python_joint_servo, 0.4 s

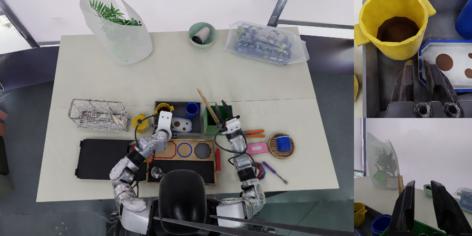R joints -23 -36 14 6 34 -23 7, 389 -154 185, 88 35 32, 33 -94 13, 20. L joints -52 29 -40 7 -78 43 45, 382 41 22, 68 -16 -71, -22 -98 2, 14. Camera -26 20 1103, 37 -1 -93, -3 -100 0
right.servo_j([-0.396, -0.633, 0.244, 0.111, 0.593, -0.401, 0.115])
right.gripper.move(0.020)
left.servo_j([-0.910, 0.512, -0.702, 0.114, -1.363, 0.743, 0.792])
left.gripper.move(0.014)

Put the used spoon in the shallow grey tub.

left.servo_j([-0.916, 0.500, -0.709, 0.111, -1.361, 0.743, 0.796])
left.gripper.move(0.013)
